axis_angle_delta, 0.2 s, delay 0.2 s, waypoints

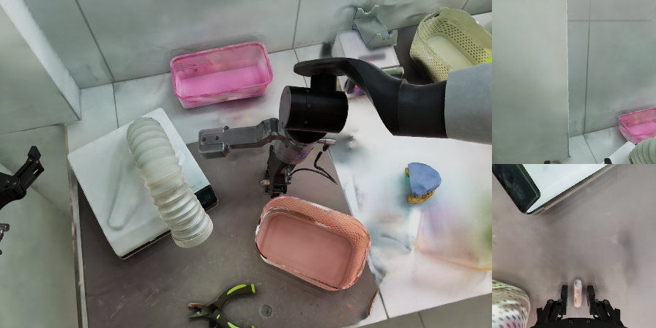R 425 -56 16, 3 17 -98, 98 -22 0, 24. L 464 325 222, 92 -26 -28, -27 -96 2, 71. Camera 142 56 767, 40 -9 -91, -22 -98 0

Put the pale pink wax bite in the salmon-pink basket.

right position: 0.0 0.1 -0.3; rotation: -0.52 -0.48 -0.71 0.9; gripper: 2.4
